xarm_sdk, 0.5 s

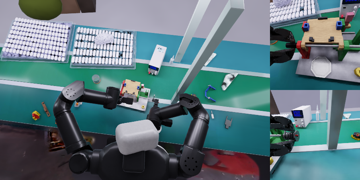R 420 -144 106, 80 -15 -58, -56 11 -82, 27. L 482 154 106, 51 -1 -86, -85 14 -50, 18. Camera 49 -5 1389, 34 2 -94, 5 -100 0
right.set_servo_cartesian([420.2, -144.0, 106.3, -125.1, 0.2, -101.0])
right.set_gripper_position(244)
left.set_servo_cartesian([481.8, 153.8, 106.1, -149.9, 3.7, -97.4])
left.set_gripper_position(164)

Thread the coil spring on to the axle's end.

right.set_servo_cartesian([425.1, -141.6, 106.8, -124.9, 0.1, -99.9])
right.set_gripper_position(0)
left.set_servo_cartesian([481.8, 153.7, 106.1, -149.9, 3.7, -97.3])
left.set_gripper_position(0)
